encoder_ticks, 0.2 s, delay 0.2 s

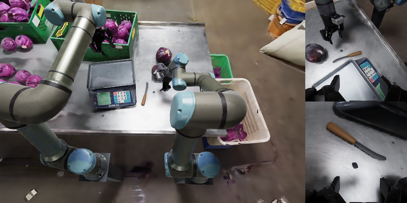R joints 90 -76 114 -135 -70 69, 535 -76 91, 10 36 -93, 91 35 23, 74. L joints 79 -77 67 -73 -116 -71, 543 212 392, -21 -40 -89, -89 46 0, 74. Camera -118 -44 1032, 48 1 -87, 3 -100 0
3071,1187,3348,511,1257,2832,74,2942,1172,2812,1215,729,1235,74

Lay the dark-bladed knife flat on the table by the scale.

3188,1198,3326,534,1176,2524,74,2942,1172,2812,1215,729,1235,74
